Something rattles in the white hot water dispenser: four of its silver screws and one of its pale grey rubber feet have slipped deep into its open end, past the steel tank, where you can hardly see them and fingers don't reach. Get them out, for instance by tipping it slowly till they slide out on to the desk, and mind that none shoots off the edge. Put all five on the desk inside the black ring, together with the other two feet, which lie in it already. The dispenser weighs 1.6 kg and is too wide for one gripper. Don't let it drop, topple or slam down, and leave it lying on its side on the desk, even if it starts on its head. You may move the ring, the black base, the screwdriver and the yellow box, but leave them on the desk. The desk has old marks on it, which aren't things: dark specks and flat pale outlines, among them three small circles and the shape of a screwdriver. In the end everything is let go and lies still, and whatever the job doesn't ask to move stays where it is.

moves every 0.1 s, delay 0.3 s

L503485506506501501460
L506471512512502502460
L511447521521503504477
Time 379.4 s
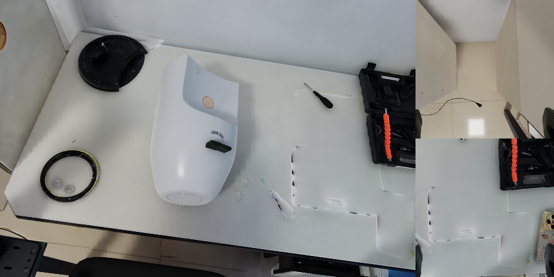C562 R624605307507588546598501482098 L373604345505588547599502485098

L516428528528503505500
L520418532533505505500
L521416533534505504500
L527419531534506503500
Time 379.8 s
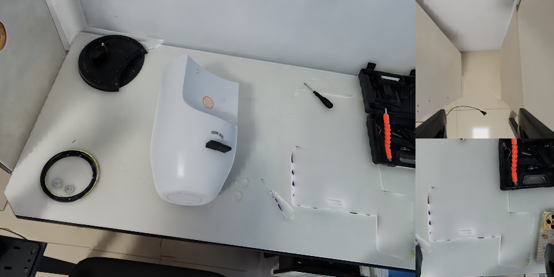C562 R624605307507588546598501482098 L374597348502583556599507485058

L534420531534506503500
L553445520526508501500
L569463507520508501500
L576485492513507501500
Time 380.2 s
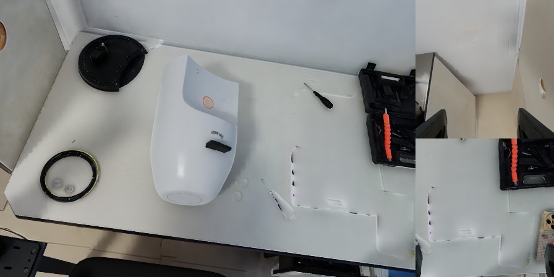C562 R624605307507588546598501482098 L382572359503559581597519483057

L574496485509505500500
L567505486506502500500
L564510489504501499500
L563514490503499499500
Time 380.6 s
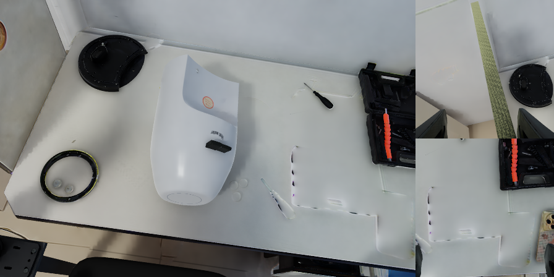C562 R624605307507588546598501482098 L406568359515550585593521471057

L561515489503498498500
L558516484504495497500
L554517480504493495500
L549520474505490494500
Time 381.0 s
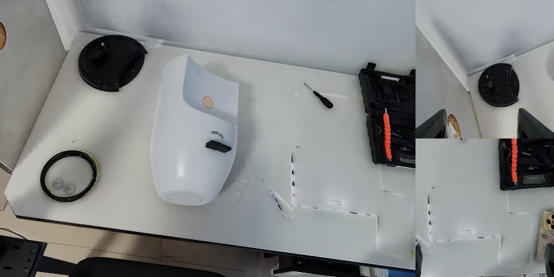C562 R624605307507588546598501482098 L437578351526553581587523457057

L545522470506487492500
L539526465506484490500
L534528463506482489500
L531529462506480488500
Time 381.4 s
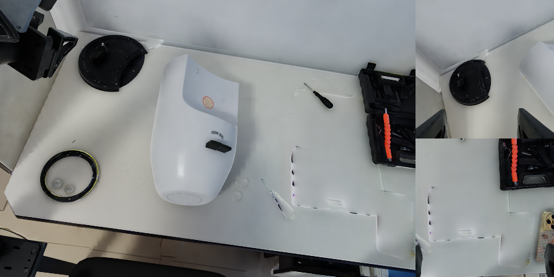C562 R624605307507588546598501482098 L457589341529554579585523453057

L532532463506479488500
L534537462505480489500
L532541460505480490500
L531541459505481490500
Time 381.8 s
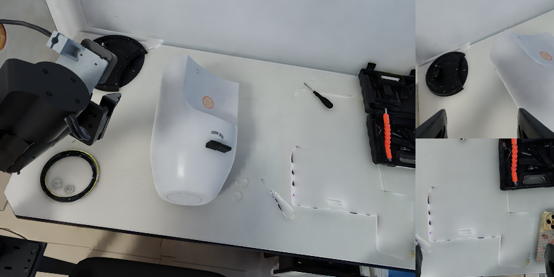C562 R624605307507588546598501482098 L473601324527552581589520458057

L531538458505482490500
L532534459506483488500
L532533460506484488500
L525540467506485490500
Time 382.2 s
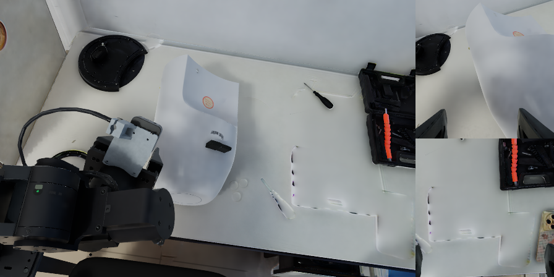C562 R624605307507588546598501482098 L490621305518551584594516470057

L520544475506487491500
L511543487506489493500
L508539494505492494500
L506531498505494496500
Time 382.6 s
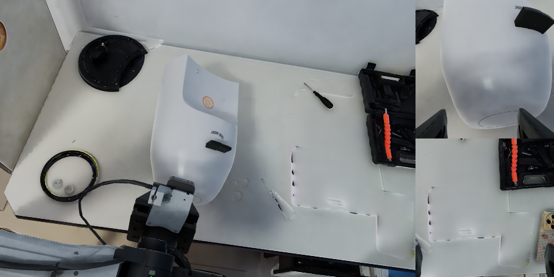C562 R624605307507588546598501482098 L502638291513549586598507482057

L507528499505496496500
L505524500505498498500
L505519499505499499500
L502511500505500500500
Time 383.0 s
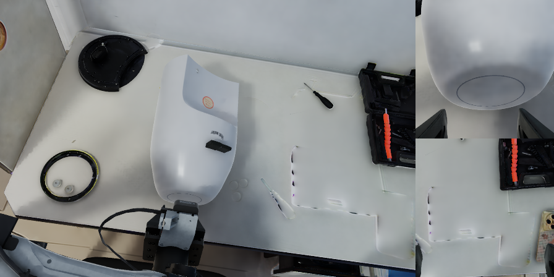C562 R624605307507588546598501482098 L505652289508548587599502490057

L500507500505500502500
L499503501505501503500
L498500502505501503500
L497498501505501504500
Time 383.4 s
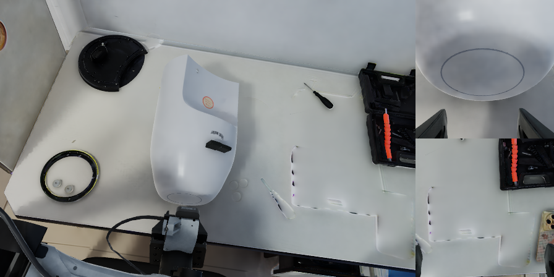C562 R624605307507588546598501482098 L506658288508548587600498492057

L496498502505501504500
L496498502505501505500
L496498502505501505500
L496498502505501505500
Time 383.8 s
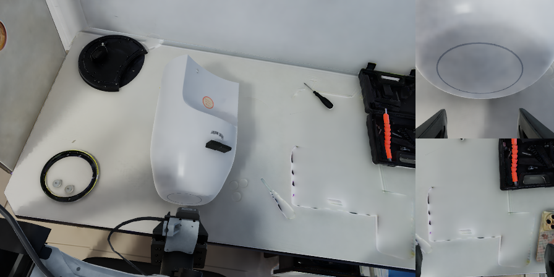C562 R624605307507588546598501482098 L507659288508548587600497492057

L497497501504501504500
L498496501502501502500
L499497501
L500498500
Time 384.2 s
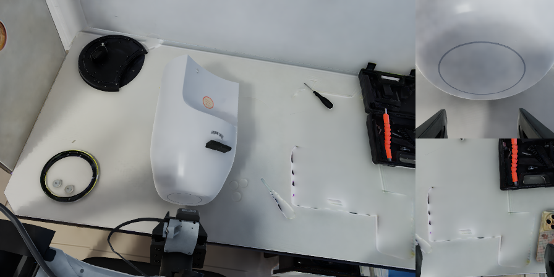C562 R624605307507588546598501482098 L506659288507545589600501491057

hold
hold
L499501505502500500500
L498504510504500500500
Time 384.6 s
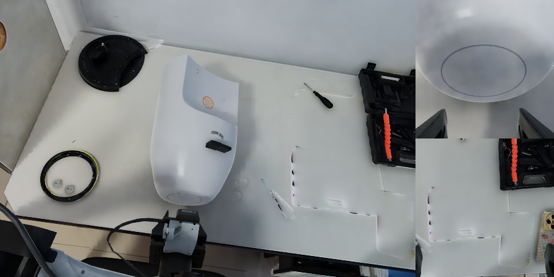C562 R624605307507588546598501482098 L506658288508544589600502491057

L498507516503500500500
L500509520
L502506523
L503502522500499497500
L503498519500499496500
L502495518500498496500
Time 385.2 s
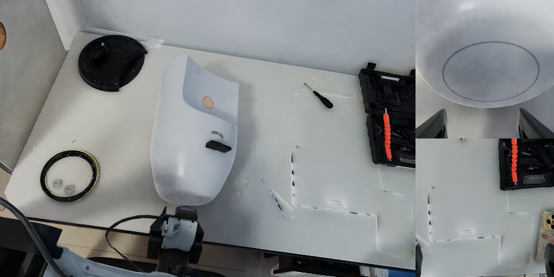C562 R624605307507588546598501482098 L504662293506541591599506491057

L501495520500498496500
L499495527501496497500
L499494525501496496500
L499494527501496496500
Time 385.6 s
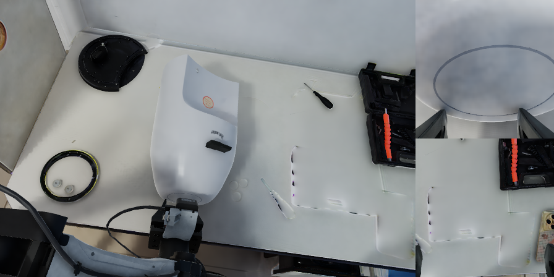C562 R624605307507588546598501482098 L504664296506541591599507491057

L498493526501497496500
L499492523500498496500
L500491523500498496500
L500491522500497496500
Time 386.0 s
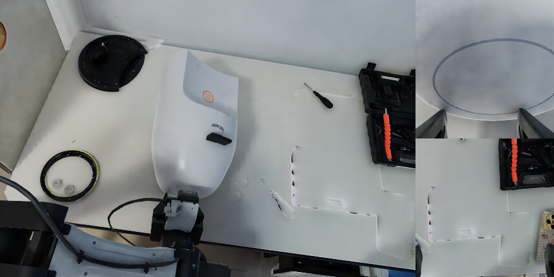C562 R624605307507588546598501482098 L504665301504541591599507492057

L501492521501497496500
L500492519501497495500
L500492519501498495500
L500491520501498495500
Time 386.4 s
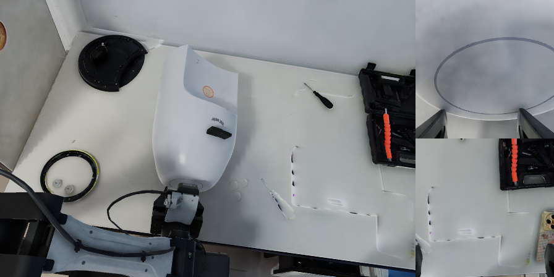C562 R624605307507588546598501482098 L504665304504542591599508492057

L500491518501497495500
L500490516501497495500
L500491513501497495500
L500491512501497495500
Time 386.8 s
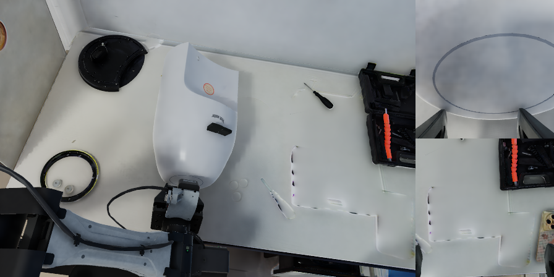C562 R624605307507588546598501482098 L504665306504542591599509491057

L500491512501497495500
L500491512501497494500
L500491511501497495500
L500492508501498496500
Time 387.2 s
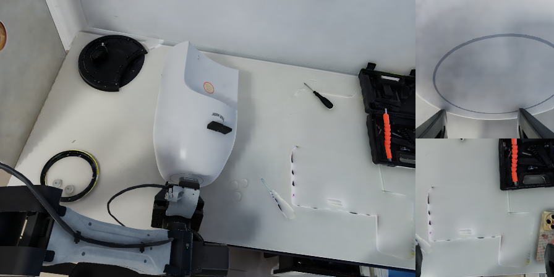C562 R624605307507588546598501482098 L505665307504542591599509492057

L500494504501499497500
L501496500
L501498498
L501499498
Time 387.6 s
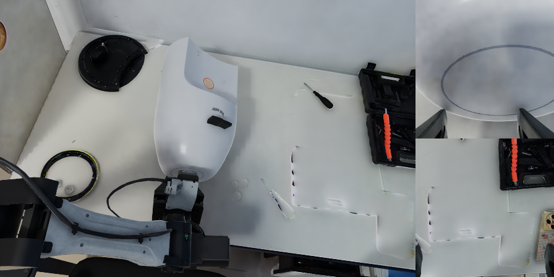C562 R624605307507588546598501482098 L504663310503541591600505494057

L501499498
L501499498
L501499498
L501500498
L501499498
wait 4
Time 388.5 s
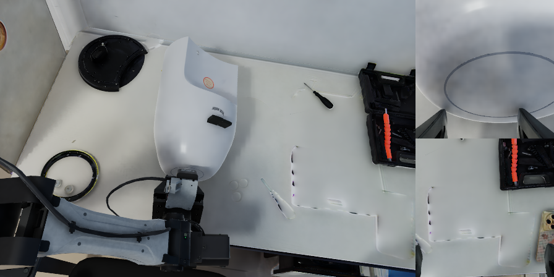C562 R624605307507588546598501482098 L504663310503541591600504495057

hold
L501501499
hold
L501501499
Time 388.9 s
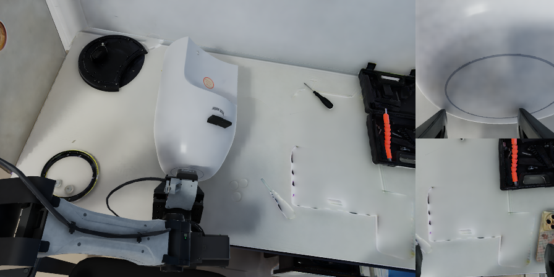C562 R624605307507588546598501482098 L504663310503540592600504495057

R500500500500500500460 L497502503500512500500
R500500500500500500460 L494502508501523499500
R500500500500500500468 L488501513501526498500
R500500500500500500488 L500496516500525495500
R500500500500500500494 L505496517499527493500
L501496519499528494500
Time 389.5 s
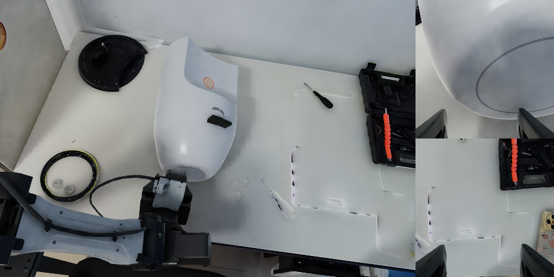C562 R624605307507588546598501482054 L496664312513540591598509482057

L499494521500529495500
L500491521500531494500
L504488521501533493500
L505487520502535493500
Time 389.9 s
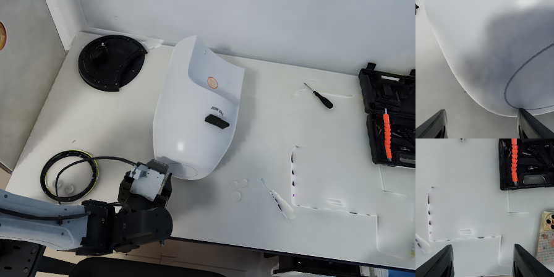C562 R624605307507588546598501482048 L489665318533543584592506461057

L508485519503536493500
L510483518504538492500
L513482516504539492500
L514482514505540492500
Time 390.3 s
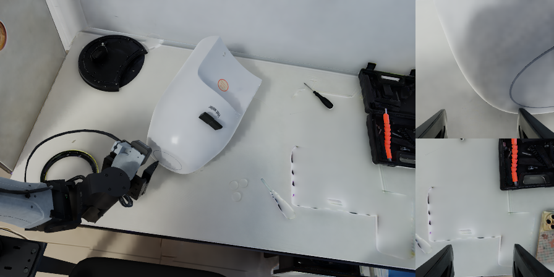C562 R624605307507588546598501482048 L482666327550546573581504442057

L515482513505542492500
L517483513506543493500
L519485515506543494500
L519487515506542494500
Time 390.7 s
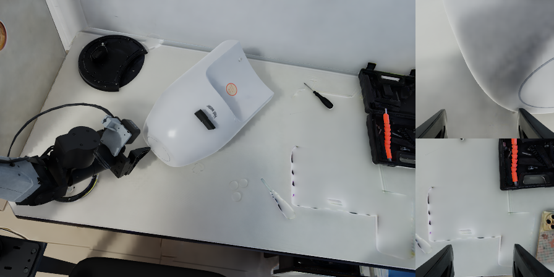C562 R624605307507588546598501482048 L479666336565547559567501426057

R496503503500498503500 L520489513505542494500
R493506506500495507500 L519491511504542494500
R485512511499491514500 L519493510503542494500
R479518517499487519500 L518495508502541494500
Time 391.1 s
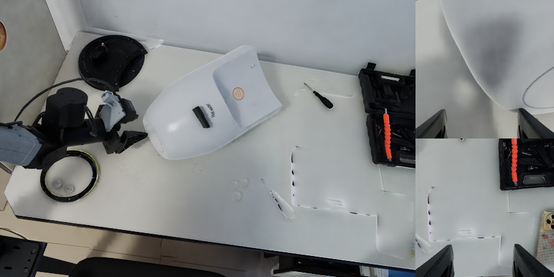C562 R624605307507588546598501482048 L479665347580546538544500410057

R476521519499485523500 L518498506500540495500
R473520520500484524500 L518500504499539496500
R471517520502483525500 L518502502498536498500
R470515520502482525500 L519504499496533499500
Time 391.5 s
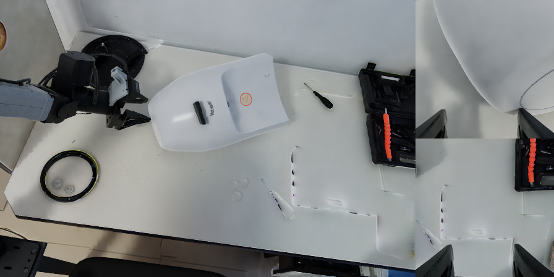C562 R620609310494589545599512489048 L482663358588546514515501401057

R470515519502482526500 L520505496494529500500
R471515519502483527500 L521506494493526500500
R471514517502483527500 L523507491492523500500
R471513517503484527500 L525508489491520500500
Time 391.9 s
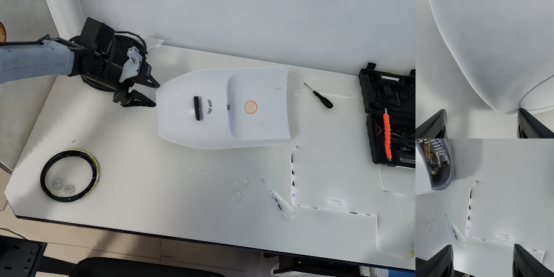C562 R614615316468585541594534503048 L487662368585551491487505401057

R470512516503484528500 L524509488491515500500
R469512515502484528500 L521510488491512500500
R466512515502483528500 L519510485491509500500
R465512514502483529500 L519511485491507498500
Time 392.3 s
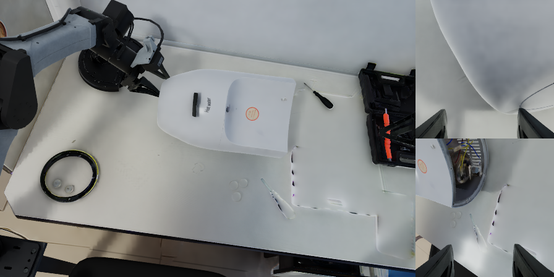C562 R607623324441573533580557517048 L493661375579558477469505405057

R460511511502484528500 L516511482490506497500
R458510509502486527500 L515511482491505495500
R458507506503489523500 L506509483492505497500
R460507503502492520500 L496507484494505500500
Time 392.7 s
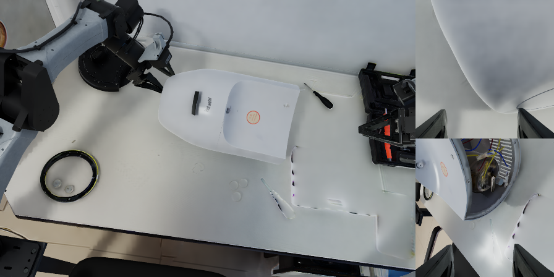C562 R600630329423559523564572527048 L495661376575561475465504406057

R466507500501495517500 L478501483498504505500
R472508501500496515500 L461497484502503510500
R479506502500498513500 L449493470506503516500
R483505503499498512500 L444485463512503519500
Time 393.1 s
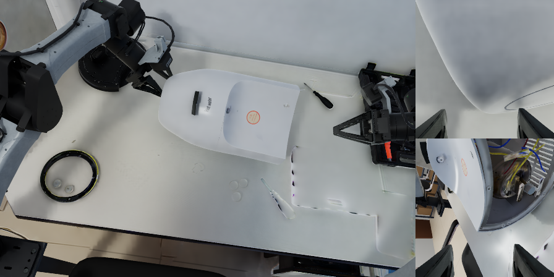C562 R588636331412545513546581536048 L493663374571564471463499407057

R487502501499499510500 L445486454514504520500
R490500501498500508500 L451492454516505521500
R492498500498501507500 L453502454516504522500
R494498499498501507500 L453508452514504523500
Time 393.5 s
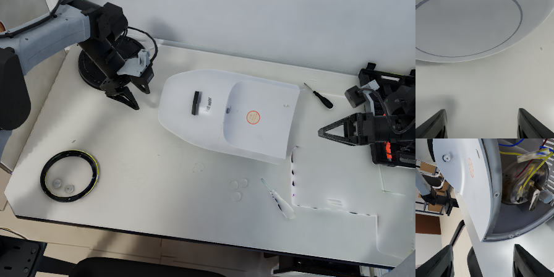C562 R583639332408538510539584539048 L475662361554579471462492408057

R495497498497501506500 L454508451514504524500
R495496498496501506500 L454505453514503524500
R496497498496501506500 L456504456512501522500
R496497498496501506500 L458505458511500521500
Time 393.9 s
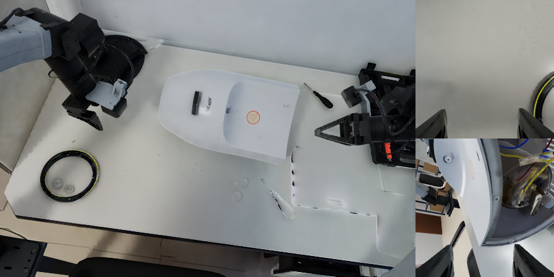C562 R581640332407536510537584540048 L454660341525596485459496409057

R496498497496501505500 L464506464508500518500
R497499497497500503500 L470507467506500516500
R498499497 L477506474504499512500
L482507477502499509500
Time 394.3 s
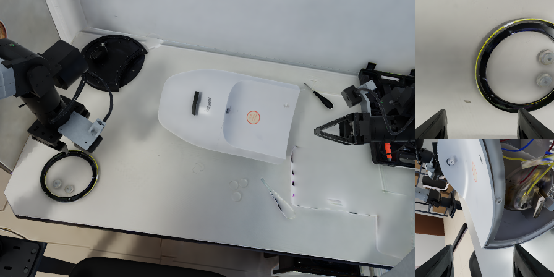C562 R581639332406533511535585540048 L440659328503600498457500410057

L488506482499498506500
L494507485498499503500
L499507488496499501500
L501507489495499499500
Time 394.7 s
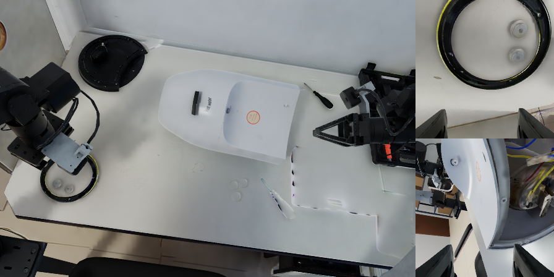C562 R580639332406531510533587538048 L432658321488599508456502410057

L504507491495499498500
L505507491495500497500
L505507491495500497500
L505507491494500497500
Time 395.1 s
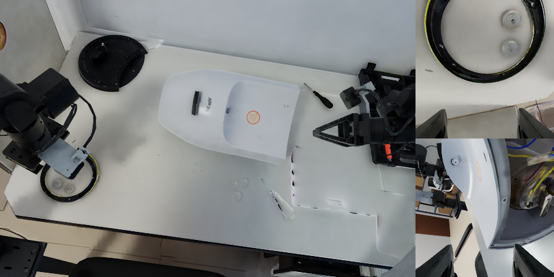C562 R580639332406531510533587538048 L430658320484598510457502410057

L505506492495500497500
L505505494496500498500
L504504495497500498500
L502503497
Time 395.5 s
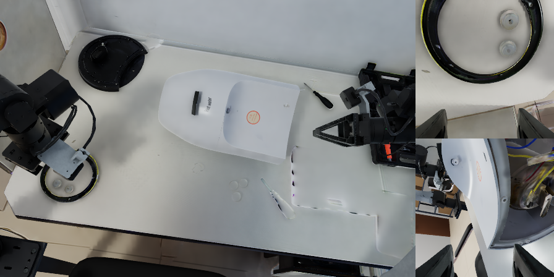C562 R580639332406531510533587538048 L430659319485598508457501410057

L501503499
hold
hold
hold
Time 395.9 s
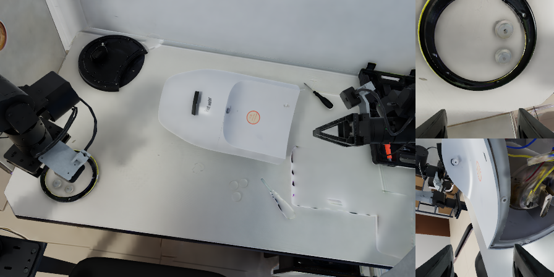C562 R580639332406531510533587538048 L431660318486599506457499410057

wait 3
R495503505501500503500 L489509507502500504500
R490506509503501506500 L479519512504500508500
R487506511504501507500 L474522515505501511500
R484505513504502510500 L471524520507502512500
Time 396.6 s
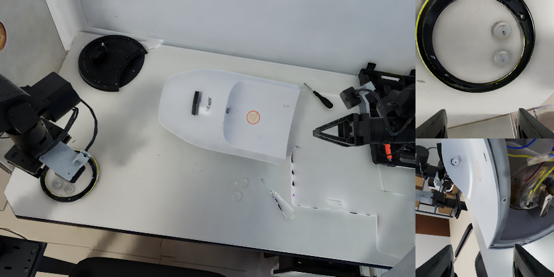C562 R580639332405531510533587538048 L431661318486599505457499410057

R484504514504503511500 L471523524509503512500
R485504514503503511500 L473521523509503512500
R483503513503503510500 L481522520507503509500
R482501513503503509500 L490520517507503506500
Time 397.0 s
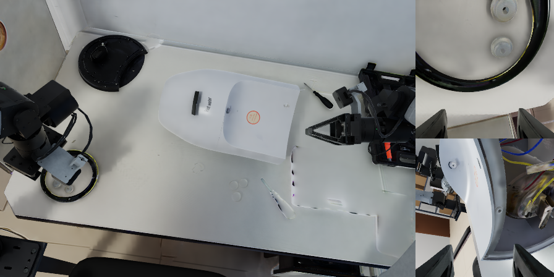C562 R576642335404526511528586542048 L422670320476597507458496409057

R485499510502502508500 L494515514506502504500
R485491510504502506500 L497510511505502503500
R486484510506502505500 L498506510504502502500
R486483506505501504500 L498505508503501502500
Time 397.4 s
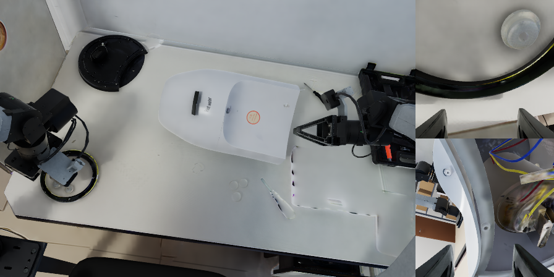C562 R571648337403521512524589540048 L418677323470595510457496410057

R489481506506500504500 L497503505
R492482506506500504500 L497502505
R492484503505500503500 L497502504
R491484501504500503500 L496504503
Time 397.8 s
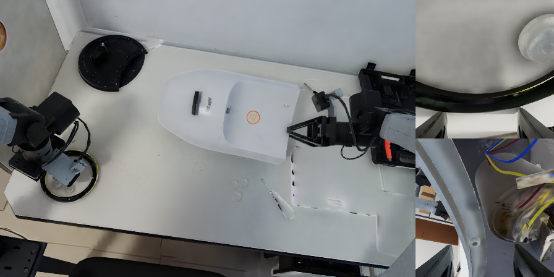C562 R567649338403519513523589540048 L418679324470594512457498410057

R489483501505500503500 L496505502
R490483502505500503500 L497506501
R493483503505500502500 L497506500
R496483503505500502500 L497506500
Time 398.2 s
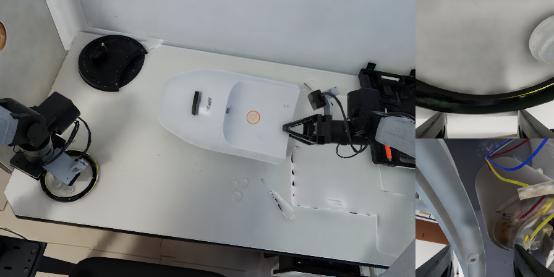C562 R564649339403518513522589539048 L418680325470594514457500410057

R498483502505500502500 L497506500
R499484501505500502500 L497506500
R499484499505500501500 L497506500
R499485499505499501500 L497506500
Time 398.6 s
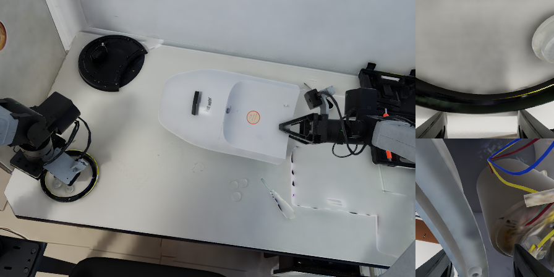C562 R563649340403518514522589539048 L418680325469594514457500410057

R499486499505499501500 L497506500
R499491500504499501500 L497506500
R499495500 L497506499
R499497500 L497506499
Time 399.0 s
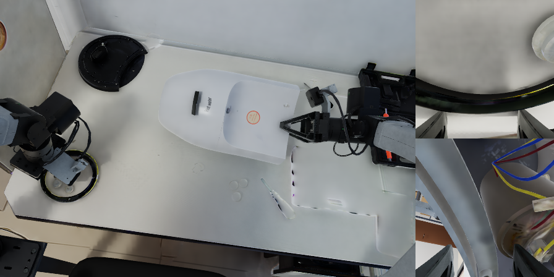C562 R563647340403517514522589541048 L418680325469594514457500410057

R499498500 L497506500
L497506500
L497506500
L497506499
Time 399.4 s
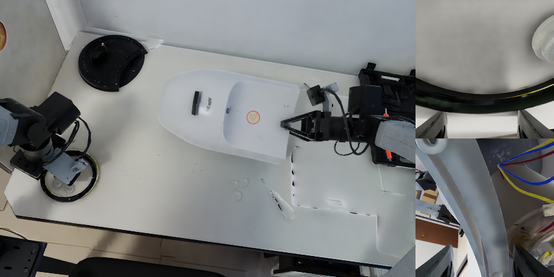C562 R563645339402517514521588542048 L418680325469594514457500410057

L497506500
R500500500500500500460 L497506500
R500500500500500500460 L497505500
R500500500500500500471 L497506499
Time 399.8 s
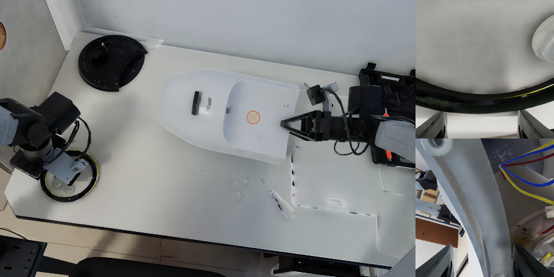C562 R563645339402516514521588543048 L418680325469594514457500410057

R502501501499501500489 L497506499
R504507502495503497493 L497506499
R507511505494505496493 L497506500
R507511505494505496493 L497506499
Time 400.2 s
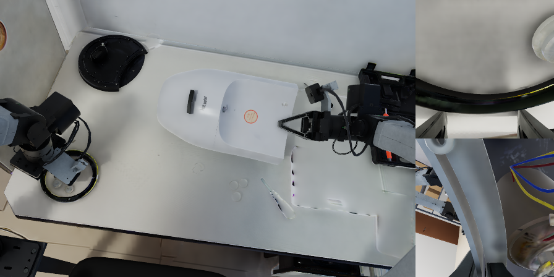C562 R561643338401512511516586549007 L418680325469594514457500410057

R505507504495504497493 L497506499
R503505504495504497493 L497506499
R501503504496504498493 L497506499
R499501504497503499493 L497506500
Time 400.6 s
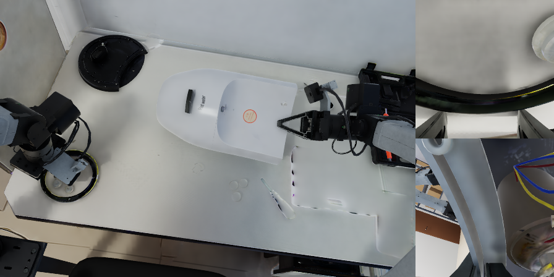C562 R560642338401512510515586548007 L418680325469594514457500410057

R496499502498505500493 L497506499
R494498500499506501493 L497506499
R492498496500508501493 L497506499
R490497494499510500493 L497506500
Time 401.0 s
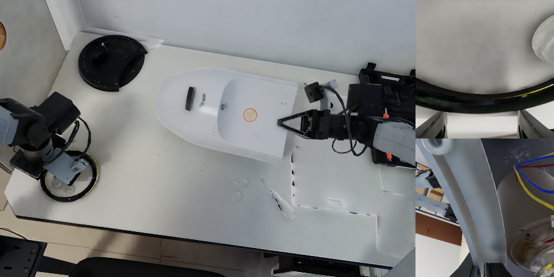C562 R560642339401511512516588545007 L418680325469594514457500410057

R487497490499514500493 L497506499
R485497487499517500493 L497506499
R481498483499521501493 L497506499
R479498482498524502493 L497506500
